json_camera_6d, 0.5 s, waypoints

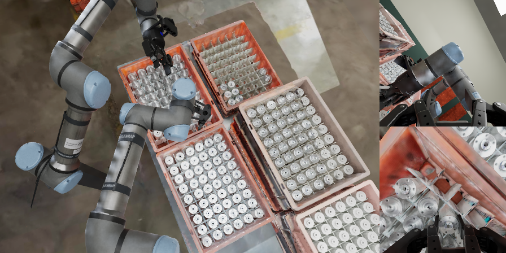R -17 -24 1130, 0 31 95, -37 89 -29, 35. L -96 -205 951, 28 86 -42, -55 -22 -81, 63. Camera 1265, 0 -30 -95
{"right": {"position": [-0.017, -0.024, 1.130], "rotation": [0.930, 0.348, -0.114, -0.366, 0.886, -0.286], "gripper": 0.035}, "left": {"position": [-0.096, -0.205, 0.951], "rotation": [0.787, -0.454, -0.417, -0.552, -0.217, -0.805], "gripper": 0.063}}

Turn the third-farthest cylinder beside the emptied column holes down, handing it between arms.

{"right": {"position": [-0.017, -0.051, 1.047], "rotation": [0.931, 0.349, -0.112, -0.366, 0.886, -0.284], "gripper": 0.000}, "left": {"position": [-0.096, -0.205, 0.951], "rotation": [0.787, -0.454, -0.418, -0.553, -0.216, -0.805], "gripper": 0.062}}
